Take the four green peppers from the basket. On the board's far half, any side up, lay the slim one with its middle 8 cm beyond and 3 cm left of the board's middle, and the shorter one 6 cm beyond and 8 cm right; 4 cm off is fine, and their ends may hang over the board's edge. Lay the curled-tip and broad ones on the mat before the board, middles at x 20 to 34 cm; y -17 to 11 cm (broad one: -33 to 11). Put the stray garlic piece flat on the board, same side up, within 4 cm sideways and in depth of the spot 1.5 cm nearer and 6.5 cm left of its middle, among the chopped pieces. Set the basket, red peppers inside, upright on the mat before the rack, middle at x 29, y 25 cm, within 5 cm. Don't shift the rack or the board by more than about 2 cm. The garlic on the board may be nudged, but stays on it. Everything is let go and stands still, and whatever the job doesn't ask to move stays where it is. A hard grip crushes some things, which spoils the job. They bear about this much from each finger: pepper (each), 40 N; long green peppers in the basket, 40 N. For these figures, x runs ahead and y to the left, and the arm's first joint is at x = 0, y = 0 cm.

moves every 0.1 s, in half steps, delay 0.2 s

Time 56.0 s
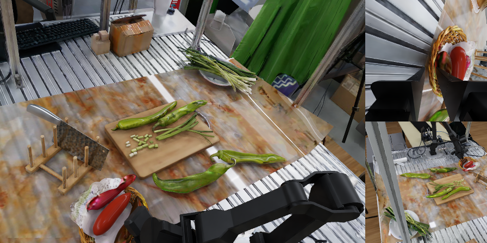C543 R514690335449582525432443547022

R525450486
R522438488
R515424490
R512420493
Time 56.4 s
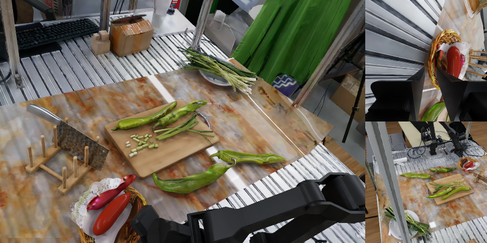C543 R518681333449582525432444546022

R509434496
R509456498
R504480499
R501492502
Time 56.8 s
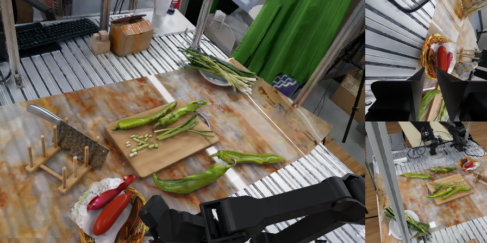C543 R520669332449582525432444546022

hold
hold
hold
hold
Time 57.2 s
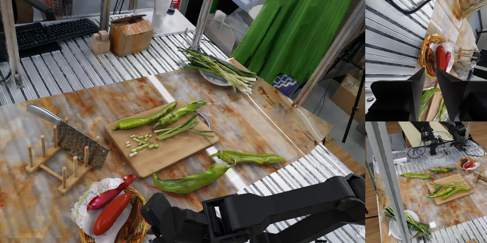C543 R520668332449582526432443547022

hold
hold
hold
hold
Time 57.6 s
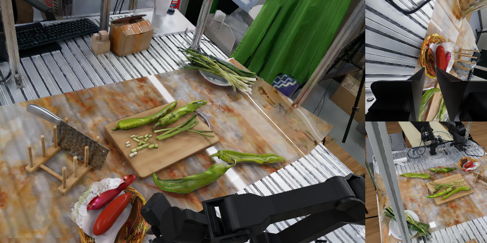C543 R520668332449582526432443547022

hold
hold
hold
hold
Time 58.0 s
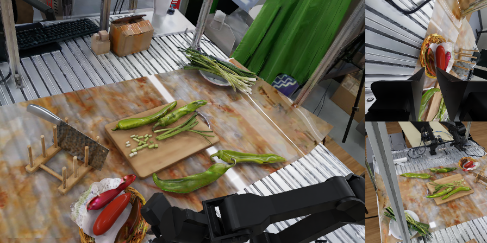C543 R520668332449582526432443547022

hold
hold
hold
hold
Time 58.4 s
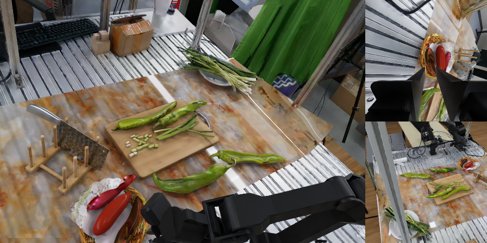C543 R520668332449582526432443547022

done
